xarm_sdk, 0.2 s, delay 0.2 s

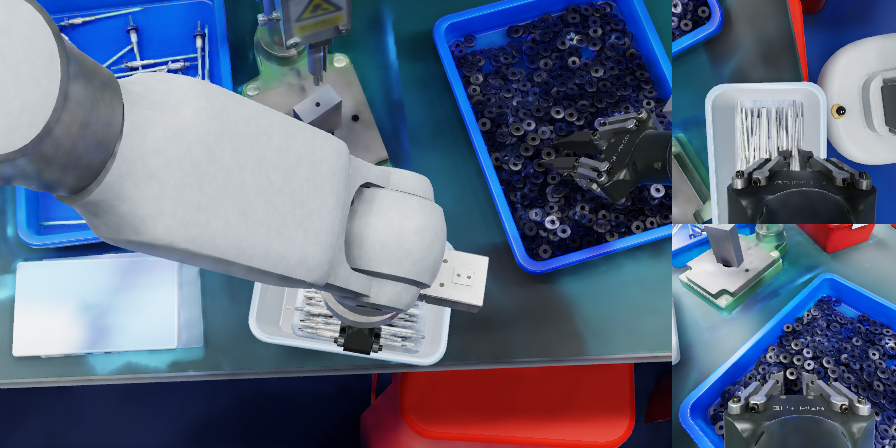R 511 -239 40, 34 51 -79, 83 -55 0, 22. L 330 -38 47, 1 0 -100, -98 18 -1, 12. Camera 125 -11 1015, 30 0 -95, -1 -100 0
right.set_servo_cartesian([510.6, -238.8, 39.7, -179.7, -38.0, 56.1])
right.set_gripper_position(181)
left.set_servo_cartesian([330.2, -37.9, 47.1, -179.6, 0.0, -100.2])
left.set_gripper_position(96)

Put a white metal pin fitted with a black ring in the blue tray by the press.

right.set_servo_cartesian([510.8, -238.9, 38.6, -179.8, -38.0, 56.2])
right.set_gripper_position(0)
left.set_servo_cartesian([330.6, -38.0, 47.1, -179.5, 0.0, -100.6])
left.set_gripper_position(0)
